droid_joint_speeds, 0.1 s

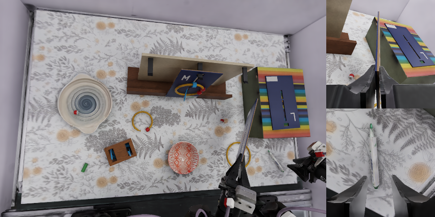R joints -48 77 50 -59 -28 -80, 182 -432 83, 39 27 -88, 56 -83 -1, 29. L joints -79 105 51 65 -59 -18, 231 -112 216, 95 -31 10, -32 -83 46, 4. Camera 315 218 702, 12 -19 -97, -1 -98 19

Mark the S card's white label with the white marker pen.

[-0.03, 0.02, -0.09, 0.11, 0.04, -0.10, 0.67, -0.03, -0.05, -0.05, 0.01, 0.00, 0.16, 1.00]
